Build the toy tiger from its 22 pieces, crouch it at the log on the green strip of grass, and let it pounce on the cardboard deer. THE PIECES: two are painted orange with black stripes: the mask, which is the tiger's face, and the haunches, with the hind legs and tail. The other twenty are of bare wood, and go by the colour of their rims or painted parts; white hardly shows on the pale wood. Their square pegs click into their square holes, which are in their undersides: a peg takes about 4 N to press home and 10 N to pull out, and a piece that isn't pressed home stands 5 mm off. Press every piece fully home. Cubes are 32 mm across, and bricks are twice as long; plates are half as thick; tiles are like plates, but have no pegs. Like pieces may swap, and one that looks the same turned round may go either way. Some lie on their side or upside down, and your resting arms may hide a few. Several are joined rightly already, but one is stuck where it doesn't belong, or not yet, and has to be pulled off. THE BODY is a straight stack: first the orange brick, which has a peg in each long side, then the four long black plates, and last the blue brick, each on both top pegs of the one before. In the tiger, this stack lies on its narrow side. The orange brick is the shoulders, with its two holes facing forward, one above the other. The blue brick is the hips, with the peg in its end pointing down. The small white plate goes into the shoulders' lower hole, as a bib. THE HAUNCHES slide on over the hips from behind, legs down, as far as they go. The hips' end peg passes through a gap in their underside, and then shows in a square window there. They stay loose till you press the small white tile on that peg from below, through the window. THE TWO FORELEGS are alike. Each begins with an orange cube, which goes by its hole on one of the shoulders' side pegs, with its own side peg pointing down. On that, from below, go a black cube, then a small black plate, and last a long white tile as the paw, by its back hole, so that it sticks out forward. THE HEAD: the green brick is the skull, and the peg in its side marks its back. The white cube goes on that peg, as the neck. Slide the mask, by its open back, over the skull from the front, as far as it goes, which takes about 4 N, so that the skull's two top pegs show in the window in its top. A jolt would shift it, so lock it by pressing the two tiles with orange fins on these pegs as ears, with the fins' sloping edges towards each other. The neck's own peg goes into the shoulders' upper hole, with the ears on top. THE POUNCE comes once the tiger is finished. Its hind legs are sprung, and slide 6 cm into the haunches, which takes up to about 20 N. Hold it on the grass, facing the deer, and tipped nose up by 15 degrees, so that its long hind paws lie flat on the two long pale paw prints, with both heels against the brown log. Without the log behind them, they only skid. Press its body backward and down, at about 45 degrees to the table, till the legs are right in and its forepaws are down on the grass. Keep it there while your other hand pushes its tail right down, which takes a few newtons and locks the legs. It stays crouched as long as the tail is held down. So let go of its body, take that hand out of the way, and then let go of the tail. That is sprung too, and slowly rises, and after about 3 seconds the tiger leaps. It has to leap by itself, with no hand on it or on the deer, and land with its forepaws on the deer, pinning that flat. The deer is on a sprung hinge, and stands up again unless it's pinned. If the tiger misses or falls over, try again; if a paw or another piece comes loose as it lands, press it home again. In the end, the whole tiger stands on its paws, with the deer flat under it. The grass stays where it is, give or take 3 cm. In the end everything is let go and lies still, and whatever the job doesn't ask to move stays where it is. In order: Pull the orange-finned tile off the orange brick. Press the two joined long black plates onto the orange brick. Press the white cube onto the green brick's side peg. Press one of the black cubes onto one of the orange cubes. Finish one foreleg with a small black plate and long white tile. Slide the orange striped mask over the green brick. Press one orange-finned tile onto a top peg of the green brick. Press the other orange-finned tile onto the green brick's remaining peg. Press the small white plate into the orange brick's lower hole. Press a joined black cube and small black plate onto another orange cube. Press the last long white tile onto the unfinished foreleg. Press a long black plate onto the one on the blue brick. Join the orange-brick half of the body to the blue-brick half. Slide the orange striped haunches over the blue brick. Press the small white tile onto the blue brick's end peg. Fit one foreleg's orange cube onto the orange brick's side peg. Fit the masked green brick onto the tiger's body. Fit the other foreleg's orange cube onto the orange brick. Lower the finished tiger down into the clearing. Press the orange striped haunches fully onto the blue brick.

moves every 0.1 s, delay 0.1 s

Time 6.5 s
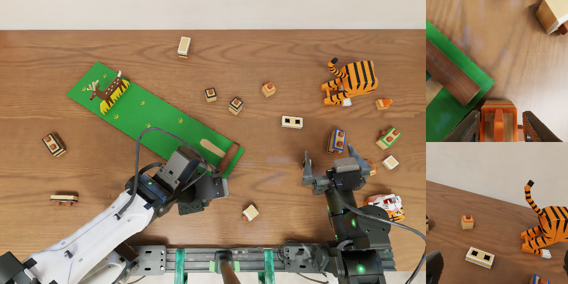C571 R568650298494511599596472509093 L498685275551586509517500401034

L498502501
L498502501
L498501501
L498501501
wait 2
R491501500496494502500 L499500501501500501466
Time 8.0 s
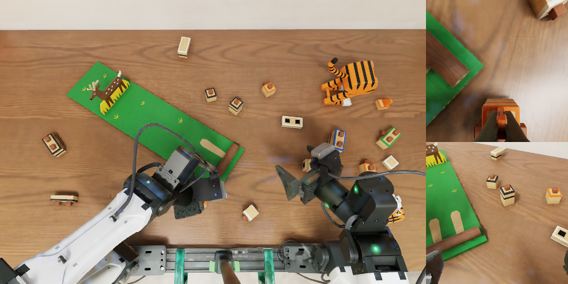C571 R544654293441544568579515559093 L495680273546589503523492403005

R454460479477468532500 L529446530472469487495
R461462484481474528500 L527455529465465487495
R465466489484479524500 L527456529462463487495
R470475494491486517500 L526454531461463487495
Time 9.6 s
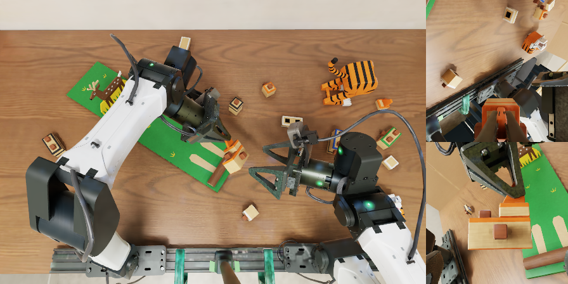C571 R525645290411532532545556569093 L510650300574563475567429522005

L502486507500498496495
L502487506501499496495
L502487507501499495495
L502487507501499495495
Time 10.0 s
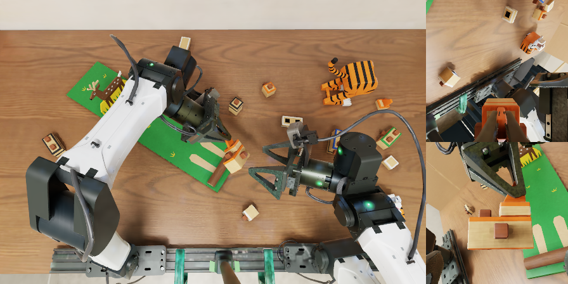C571 R524644290411532531545557569093 L510650300574562475567430523005

L502487507502499495495
L502487507502499496495
L502487506501499496495
L502487506501499496495
L502487507502499496495
L502487507502499496495
L502487507502499496495
L502487506502499496495
L502487506502499496495
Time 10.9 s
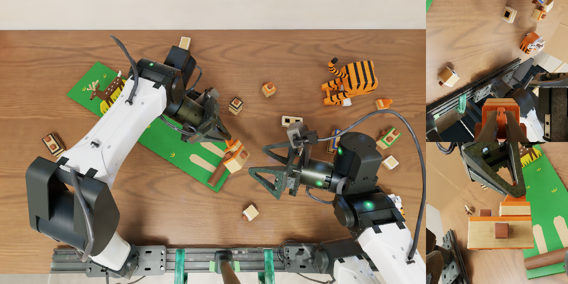C571 R524644290411532531545556569093 L510650301574562475567429524005

L502489505501500496495
L502489505501500496495
L502490505502500496495
L501492504501500497495
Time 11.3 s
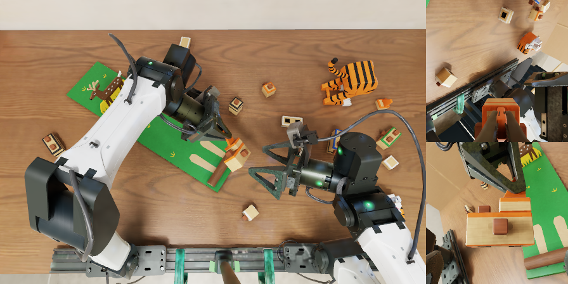C571 R524644290411532531545557569093 L511649301575561475566429524005

L501493504
L501492504501500497495
L501492504501500497495
L501493504501500497495
L501492504501500497495
L501492504501500497495
L501492504501500497495
L501492505501500497495
L501492505502500497495
L501494504502500497495
L501496502
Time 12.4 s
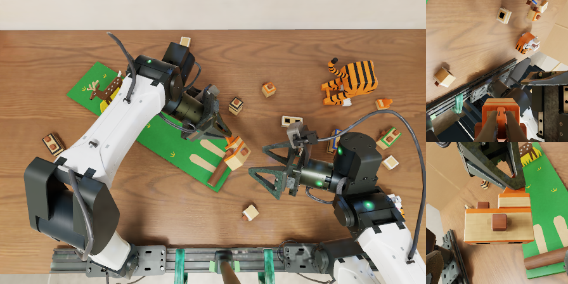C571 R524645290411532531545557569093 L511648302576561476565428524005

L501496502
L501496501
L501496501
L501496501
L501496501
L501496501
L501496501
L500497501
L500498501
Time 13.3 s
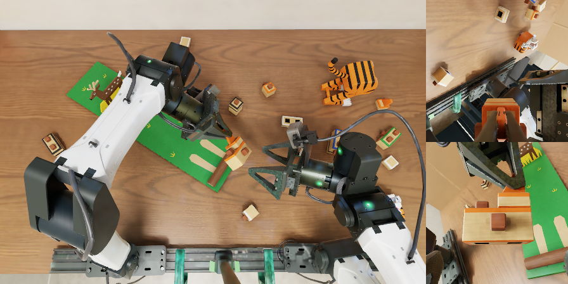C571 R524645289411532531545557569093 L511647301576560475564428524005

L500498501
L500498501
L500498501
L500498501
L500498501
L500498501
L500498501
L500498501
L500498501
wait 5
R495501501500499501500
R490502502
R485506503
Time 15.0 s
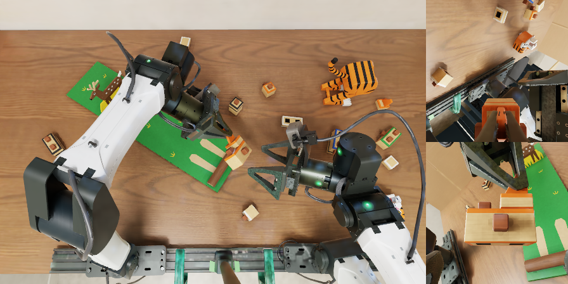C571 R523644289410530531543555572093 L511647302577559476564427524005

R484509505497501500500
R484511508497503499500
R485512511496504499500
R488512511496505498500
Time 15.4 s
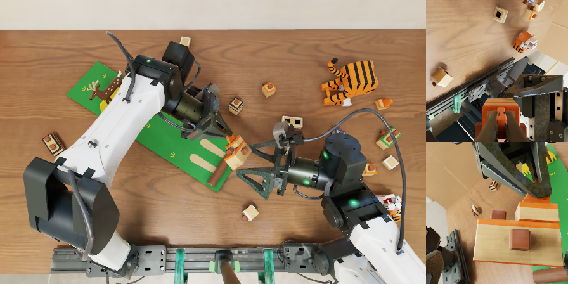C571 R515644290408528527538554575093 L511647302577559476564427524005

R491511511496505498500
R496508509497505498500
R500507507498505498500
R502505506498504499500
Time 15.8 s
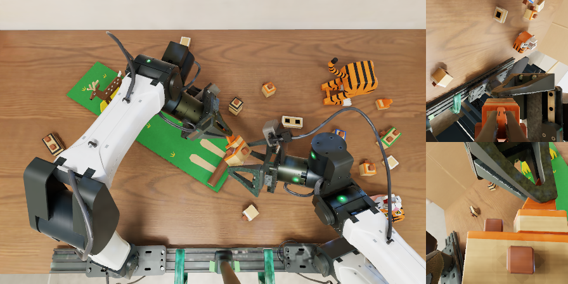C571 R513646291408529528540556573093 L511647302577559476564427524005

R502504505499503499500
R502503505499503499500
R502503505499503499500
R502503505499503499500
R502504505499503499500
R502503505499503499500
R502504505
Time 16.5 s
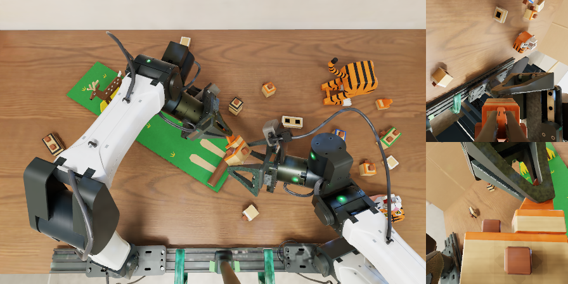C571 R513646291409529528540556572093 L511647302577559476564427524005

R502504505
R502504505
R502504505499503499500
R502504505
R502503504
R501503503
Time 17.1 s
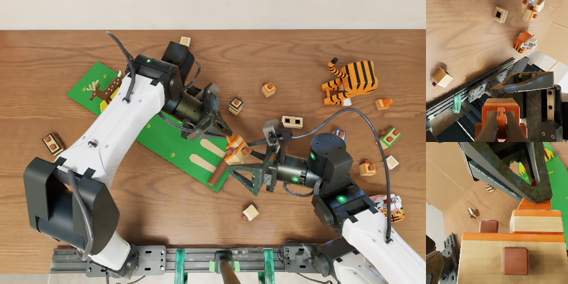C571 R513647291409529529541557572093 L511647302577559476564427524005

R501503503
R501503503
R501502503
R501502503
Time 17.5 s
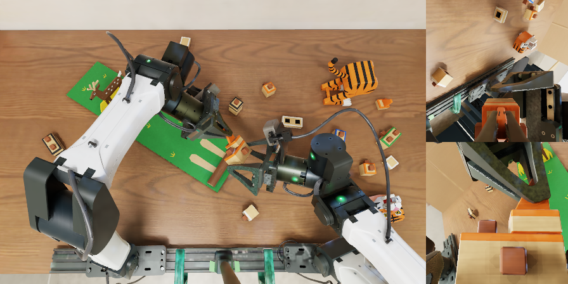C571 R513647292409530530542557571093 L511647302577559476564427524005

R501502502
R501501502
R501501502
R501501502
R501501502
R501501502500501499460
R501501502500500499460
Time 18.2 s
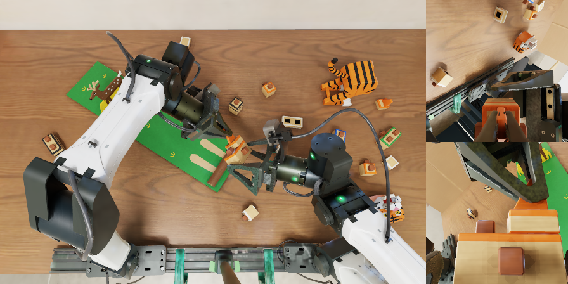C571 R513647292409530530542557571082 L511647302577559476564427524005

R501501501500500499460
R500500500500499500460
R499500500500499500460
R499500499500499500460
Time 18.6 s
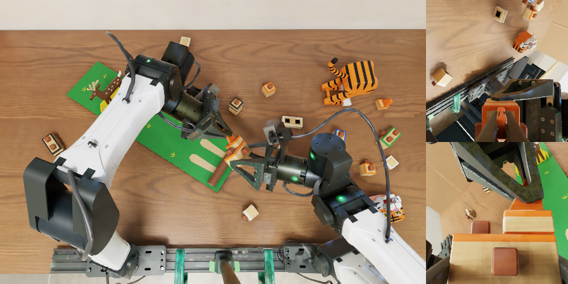C571 R513647292410530531543556571064 L511647302577559476564427524005

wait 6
R501505497498499499490 L497500505501499501495
R501509494495498499490 L494499509503498502495
R502514491493498499490 L490498513504497502495
R502518488491497499490 L487498517506495503495
R503521485490497499490 L485497520507494503495
R503524482488496498490 L482497523508493504495
R504527480487496498490 L481496525508493504495
R504528478487496499490 L479495526508492504495
R503515484493496501490 L487495515505495502495
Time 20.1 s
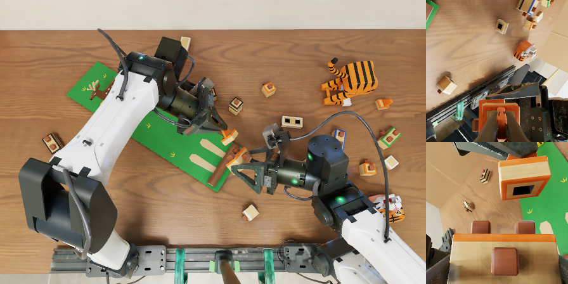C571 R515654289411536527544562565064 L507646307577562483564426523005

R503502491498498502490 L494502503501499503495
R504500492 L496504501500499503495
R506500491 L496505501500499503495
R507491497505501502490 L503506493497502502495
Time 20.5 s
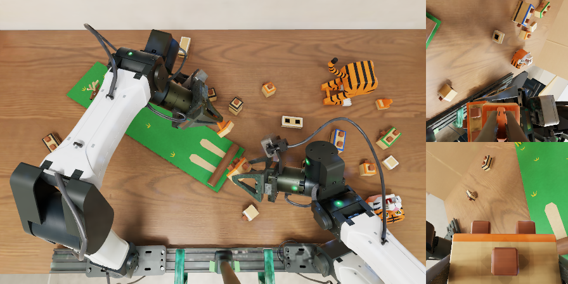C571 R515658285410537522542565563064 L506645310577562487563425521005

R508484502509502502490 L508508486494504501495
R508481505511502502490 L512508481493505500495
R508481504512502502490 L515509478491506499495
R507483503511501502490 L515510477491506499495
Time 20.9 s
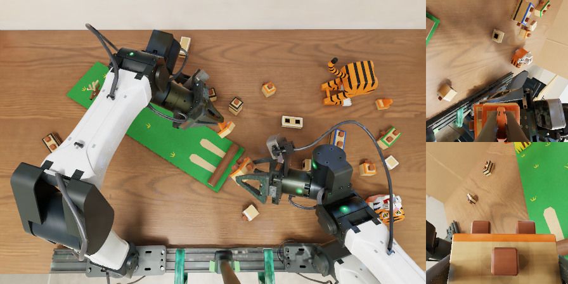C571 R517655285410534526542562566064 L507644309578561486563425521005

R506485502509501501490 L512511478490505500495
R505490502506500501490 L508512482491504501495
R503492502505500501490 L505513485492503502495
R502492502504500501490 L503514488493502502495
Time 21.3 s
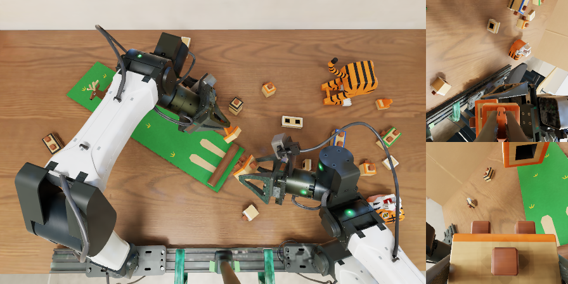C571 R518652285410532528542559569064 L510643306578560482562424520005

R502493501504500501490 L503514488493502502495
R502493502504500501490 L503514488492502502495
R502493502504501501490 L503514488492502502495
R502493502504501501490 L503514488493502502495
R502493502504501501490 L503514488493502502495
R502493502504501501490 L502514488493502502495
R502493502504501501490 L502514488492502502495
R502494502504501501490 L502514488492502502495
R502494502503501501490 L503514488493502502495
R502494502503501500490 L503515489493502502495
R502494502503501500490 L502515488493502503495
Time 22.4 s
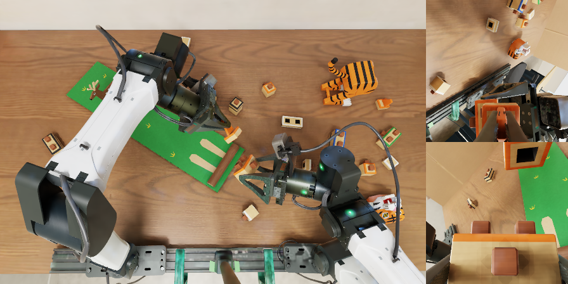C571 R518652285409532528542558570064 L510643306579559482562424520005

R502494502503501501490 L502515488492502503495
R502493502504501501490 L502515488493502503495
R502493502504501501490 L503515489493502502495
R502493502504501501490 L502515489493502502495
R502494502504501501490 L502515488493502503495
R502494502503501501490 L502515488493502503495
R502494502503501500490 L502515488493502503495
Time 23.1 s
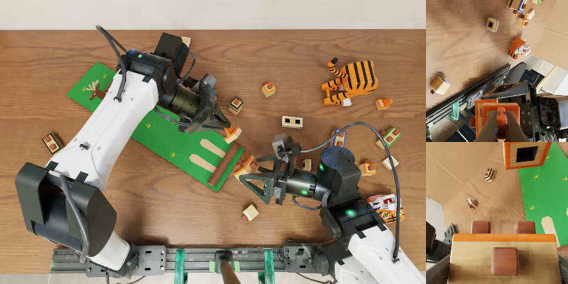C571 R518652285409532528542558570064 L510643306579559482562424520005

R502495502503501500490 L502515488493502503495
R502494502503501501490 L502515489493502503495
R502493503504501501490 L502515489493502503495
R502494503504501501490 L503515489493502502495
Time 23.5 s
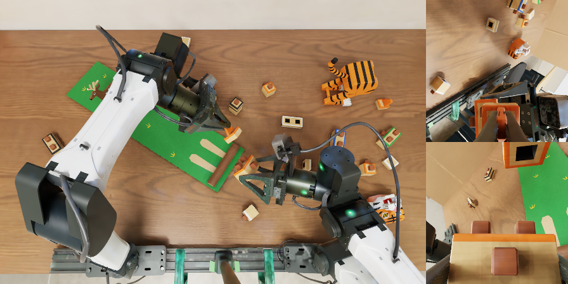C571 R518652285409532528542559569064 L510643306579559482562424520005

R502494502504501501490 L500515491499504505495
R502494502503501500490 L498515492504505508495
R502495502 L492514497515508514495
R502495502503501500490 L488511502524511519495
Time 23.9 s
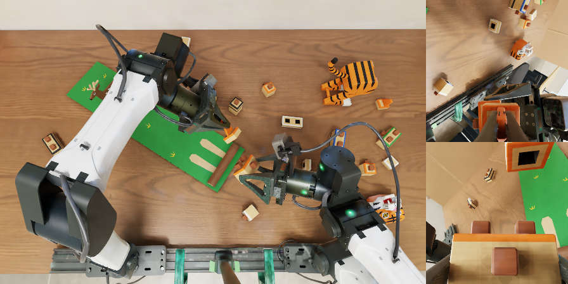C571 R518652285409532528542558569064 L509644306577562482564425517005

R502494503504501501490 L482512510534513524495
R502493503504501501490 L478514518540515527495
R502494502503501501490 L474535525540514530495
R502494502503501500490 L471557527538513532495
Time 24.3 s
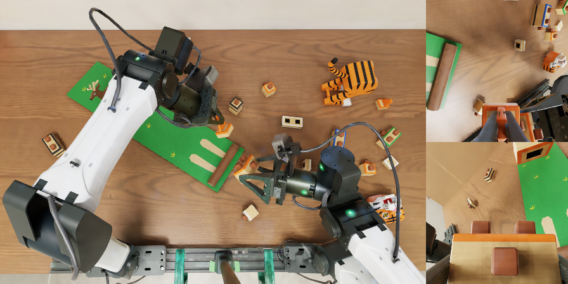C571 R518652285409532528542558570064 L505645311563578502577438484005

R502494502503501500490 L468579518529510533495
R502494502503501501490 L466589509523508533495
R502493503504501501490 L465582501519507531495
R502493503504501501490 L465572495517506528495
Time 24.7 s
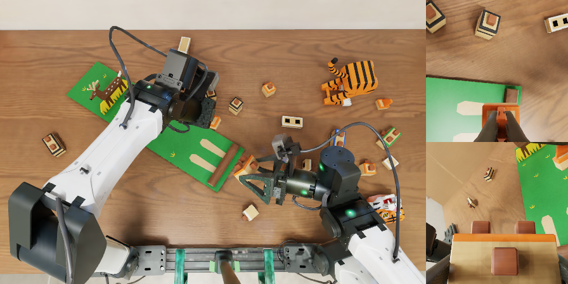C571 R518652285409532528542559569064 L498666322542585531586473457005

R502494503504501501490 L469561491513504524495
R502494502504501501490 L472556488509503522495
R502494502503501500490 L479551486504502517495
R502495502 L484549486500501513495
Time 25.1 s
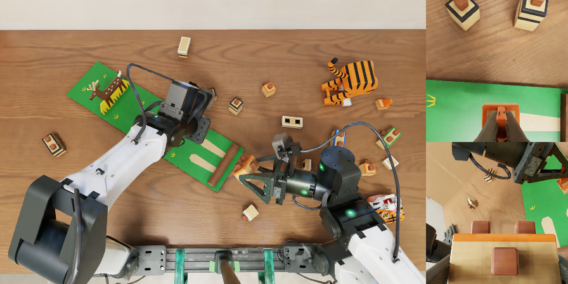C571 R518652285409532528542558570064 L492679323532584544587492452005

R502494502503501500490 L488546486497501510495
R502493503504501501490 L490547483494501509495
R502493503504501501490 L491540482492501509495
R502494502504501501490 L492533482492500508495
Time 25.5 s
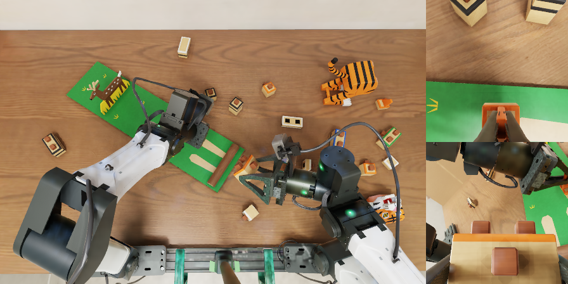C571 R518652285409532528542559569064 L491685324529583547587497451005

R502494502504501501490 L493527483494500507495
R502494502503501501490 L493526484494500507495
R502495502503501500490 L493527483494500507495
R502495502503501500490 L493526483493500507495
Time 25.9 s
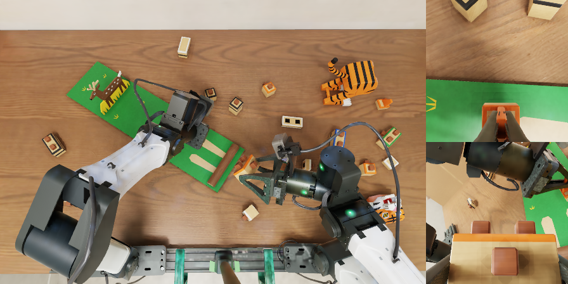C571 R518652285409532528542558570064 L491686324529583547587498451005

R502494502503501500490 L493526483493500507495
R502494502503501501490 L493526483493500507495
R502494503504501501490 L493526483493500507495
R502494503504501501490 L493526483493500507495
R502494502503501500490 L493523485494500506495
